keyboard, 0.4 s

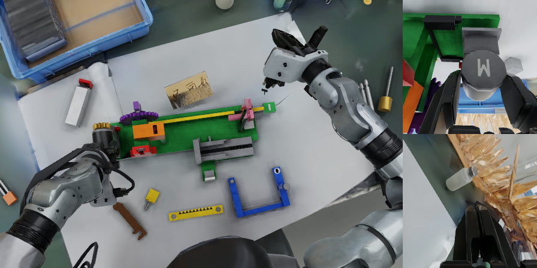R 144 654 308, -49 36 79, 34 -76 55, 0. L -200 746 107, -6 88 47, -99 0 -14, 40. Camera 824, 0 98 18, 100 0 0

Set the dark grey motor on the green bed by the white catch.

L> a1 f2 i1 j1 x40
